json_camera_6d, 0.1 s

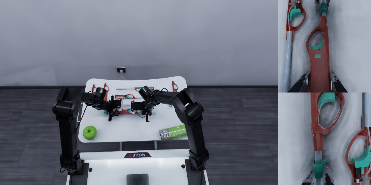R 28 132 1053, -26 48 84, 0 -87 50, 13. L -117 124 1061, 73 36 58, -3 87 -50, 29. Camera 996, -1 -50 -87
{"right": {"position": [0.028, 0.132, 1.053], "rotation": [-0.965, -0.134, -0.224, 0.004, -0.867, 0.499], "gripper": 0.013}, "left": {"position": [-0.117, 0.124, 1.061], "rotation": [0.683, -0.348, -0.642, -0.026, 0.867, -0.497], "gripper": 0.029}}

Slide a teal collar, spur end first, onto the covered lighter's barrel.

{"right": {"position": [0.021, 0.131, 1.053], "rotation": [-0.966, -0.138, -0.218, 0.011, -0.867, 0.499], "gripper": 0.000}, "left": {"position": [-0.119, 0.126, 1.062], "rotation": [0.693, -0.345, -0.633, -0.025, 0.866, -0.499], "gripper": 0.016}}
